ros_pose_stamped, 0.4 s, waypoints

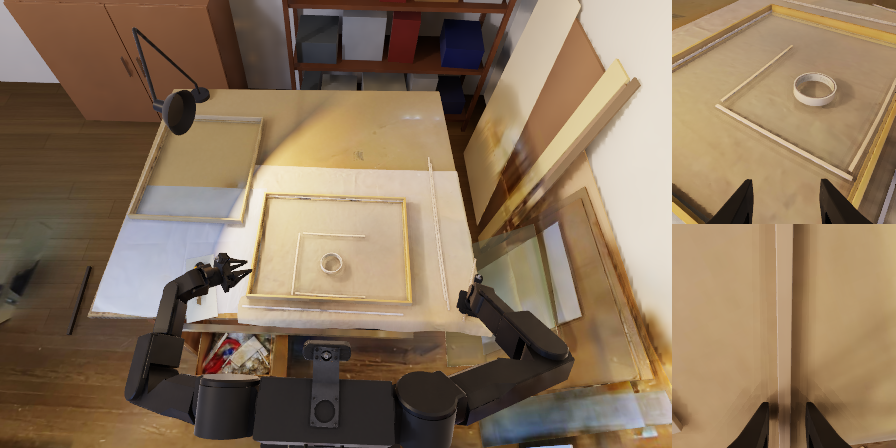R 379 -475 13, 0 -1 -100, -32 -95 1, 18. L 448 282 186, 51 -79 -35, -84 -54 0, 33. Camera -96 -19 1330, 53 1 -85, 3 -100 1
right_pose: {position: {x: 0.3790, y: -0.4750, z: 0.0127}, orientation: {x: 0.987, y: -0.160, z: 0.001, w: 0.005}}
right_gripper: {position: 0.0184}
left_pose: {position: {x: 0.4482, y: 0.2824, z: 0.1860}, orientation: {x: 0.720, y: -0.392, z: 0.502, w: 0.275}}
left_gripper: {position: 0.0331}

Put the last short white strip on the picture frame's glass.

right_pose: {position: {x: 0.3794, y: -0.4731, z: 0.0097}, orientation: {x: 0.987, y: -0.158, z: 0.001, w: 0.003}}
right_gripper: {position: 0.0000}
left_pose: {position: {x: 0.4483, y: 0.2823, z: 0.1860}, orientation: {x: 0.720, y: -0.392, z: 0.502, w: 0.276}}
left_gripper: {position: 0.0346}
